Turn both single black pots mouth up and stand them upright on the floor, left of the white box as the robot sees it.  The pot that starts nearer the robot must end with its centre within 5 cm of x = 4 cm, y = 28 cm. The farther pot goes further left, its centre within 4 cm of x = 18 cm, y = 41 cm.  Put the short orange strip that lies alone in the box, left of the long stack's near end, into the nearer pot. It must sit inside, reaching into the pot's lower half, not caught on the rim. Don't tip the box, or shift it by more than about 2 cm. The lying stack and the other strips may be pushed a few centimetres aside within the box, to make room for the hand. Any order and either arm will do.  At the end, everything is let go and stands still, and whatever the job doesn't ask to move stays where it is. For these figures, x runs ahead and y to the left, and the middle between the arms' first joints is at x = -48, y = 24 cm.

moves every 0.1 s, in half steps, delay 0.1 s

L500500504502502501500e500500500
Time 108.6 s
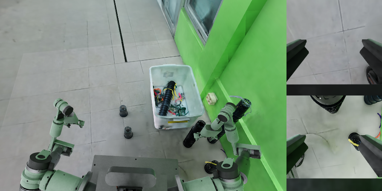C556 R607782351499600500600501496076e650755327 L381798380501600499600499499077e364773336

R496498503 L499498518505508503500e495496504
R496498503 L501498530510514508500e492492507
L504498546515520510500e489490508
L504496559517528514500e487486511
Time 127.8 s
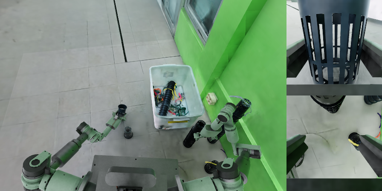C556 R607782352499600500600501496076e650755326 L459855446543526586589499455066e425760347

L497526496
L492522489e497526476
L492514486e509514480
L493512487
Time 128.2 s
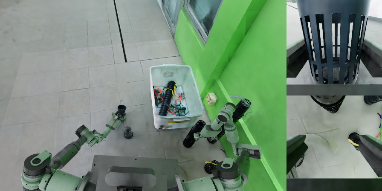C556 R607782352499600500600501496076e650755326 L458857446543525587589500455067e423765343

L494512485
L493510487
L493508487
L496504491500500500514
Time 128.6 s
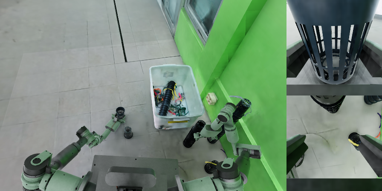C556 R607782352499600500600501496076e650755326 L457860443543525586589500455066e423766342

L499502497500500500509
L500500500500500500508
hold
hold
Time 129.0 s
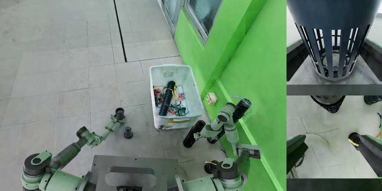C556 R607782352499600500600501496076e650755326 L457861442543526586589500455074e423766342

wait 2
L496496491
L488494480
L490494476e528490495
L488494475e529490493
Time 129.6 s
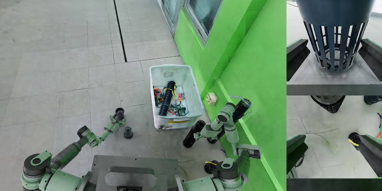C556 R607782352499600500600501496076e650755326 L455860439543526586590500456074e426764342

L494494485
L487460470
L474426444
L476410441
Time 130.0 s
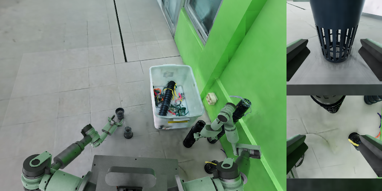C556 R607782352499600500600501496076e650755326 L450852431543526586590500456074e433757344

L475408443
L483450468481490464500e483444555
L498486495463478427500e432462574
L501496503460474416500
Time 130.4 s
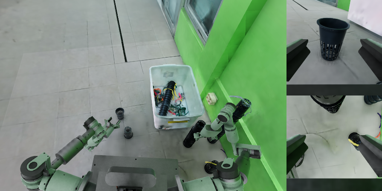C556 R607782352499600500600501496076e650755326 L447841422543527586588469465074e435746352

L496498503460476419500
L496500503460476419500
L495500502459474418500e423492535
L498500499459476418500e424494531
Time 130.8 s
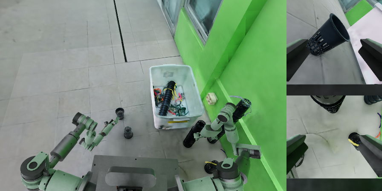C556 R607782352499600500600501496076e650755326 L448841422544526586552415499074e421743361

L496498503459474418500
L497500501459476420500
L497502501460476419500
L498502499459476418500
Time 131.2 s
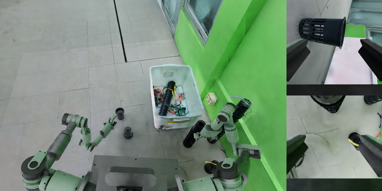C556 R607782352499600500600501496076e650755326 L448841423544526586488407534074e406743365

L496502498458476419500
L497500501459474420500
L497500501460474419500
L498502499477486455500
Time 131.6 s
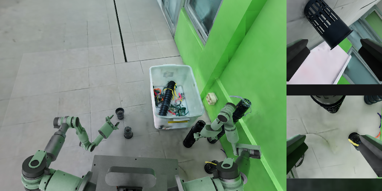C556 R607782352499600500600501496076e650755326 L448841422543526586430449550074e395744366

L496502498495498493500
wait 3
L502504496e504504497
L503510486498504495500e513512493
L504516468498506487500e523520488
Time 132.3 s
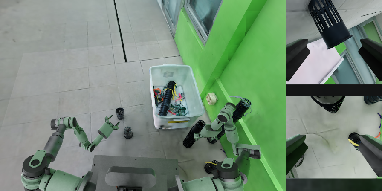C556 R607782352499600500600501496076e650755326 L447842421544526586427454552074e393747364

L508522452498510483500e534530480
L516524442495514479500e541536475
L523522433493518476500e545536472
L530516425489522474500e545538468
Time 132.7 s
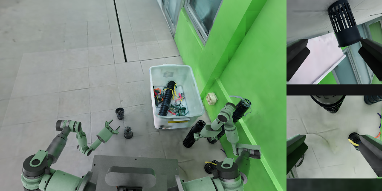C556 R607782352499600500600501496076e650755326 L450846410556521580426469560074e400753360

L535512421488526473500e544536465
L538506423486528472500e543534464
L537502425484526475500e537530466
L532500433486522481500e532524472
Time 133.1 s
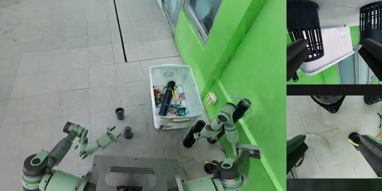C556 R607782352499600500600501496076e650755326 L458847393574515565435492575074e409760353

L525498447490518485500e522518476
L515498469493512492500e512512486
L507500488e506504494
hold
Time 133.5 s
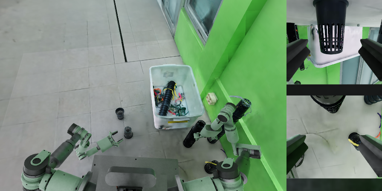C556 R607782352499600500600501496076e650755326 L461847386581513558442501581074e413763349

hold
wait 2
L511500506
L521502512
L524502515
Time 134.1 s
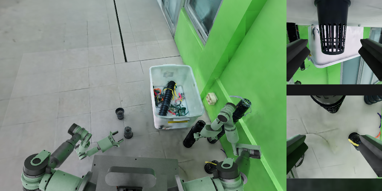C556 R607782352499600500600501496076e650755326 L463847387581513557442501582074e414762349

L524502515
L525502514
L525502512
L523500513
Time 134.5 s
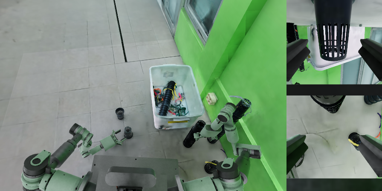C556 R607782352499600500600501496076e650755326 L469848390581513557442501582074e416762349

L519502511
L518502510
L517500511
L515500510e494498503
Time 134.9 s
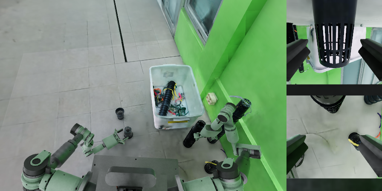C556 R607782352499600500600501496076e650755326 L472848392581513557442501582074e417761349

L513500509e491498504
L511500509
L510500508
L510500508
